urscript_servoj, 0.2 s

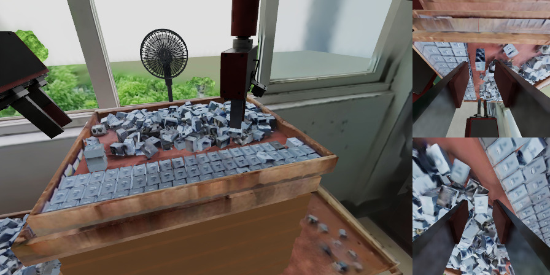R joints 48 90 -15 -62 -41 -101 1, 465 -165 40, 0 1 -100, -86 52 1, 33. L joints -49 66 15 -72 34 -90 36, 442 176 84, 1 -41 -91, 100 5 -1, 33. Torso joints 338. Base. Head -14 30. Camera 85 -11 223, 85 -18 -49, -22 -97 -2
servoj([0.8408, 1.5663, -0.2672, -1.0736, -0.7091, -1.7680, 0.0167]) # right
rq_move(164) # right
servoj([-0.8508, 1.1490, 0.2632, -1.2603, 0.5974, -1.5661, 0.6219]) # left
rq_move(163) # left
set_torso([0.338])
set_base([0.000, 0.000, 0.0000])
set_head([-0.2447, 0.5216])

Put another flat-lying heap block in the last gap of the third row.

servoj([0.8401, 1.5649, -0.2684, -1.0794, -0.7091, -1.7636, 0.0183]) # right
rq_move(164) # left
set_base([0.000, 0.000, -0.0005])
set_head([-0.2435, 0.5206])
